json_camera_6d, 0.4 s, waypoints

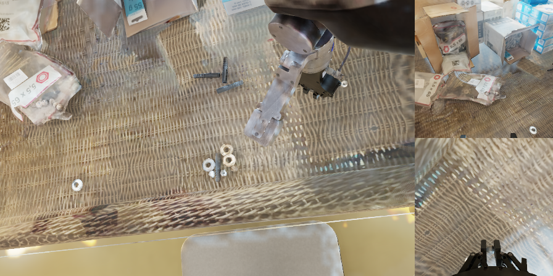R 181 -84 701, 25 25 94, -79 -51 35, 12. L -496 81 657, 42 -61 67, 91 24 -34, 69. Camera 711, -28 -26 -92
{"right": {"position": [0.181, -0.084, 0.701], "rotation": [-0.561, 0.825, -0.069, -0.789, -0.508, 0.346], "gripper": 0.012}, "left": {"position": [-0.496, 0.081, 0.657], "rotation": [-0.048, -0.754, -0.655, 0.908, 0.241, -0.344], "gripper": 0.069}}

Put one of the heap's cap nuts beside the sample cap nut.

{"right": {"position": [0.216, -0.086, 0.696], "rotation": [-0.546, 0.835, -0.071, -0.790, -0.486, 0.374], "gripper": 0.007}, "left": {"position": [-0.496, 0.081, 0.657], "rotation": [-0.048, -0.754, -0.655, 0.908, 0.241, -0.344], "gripper": 0.069}}
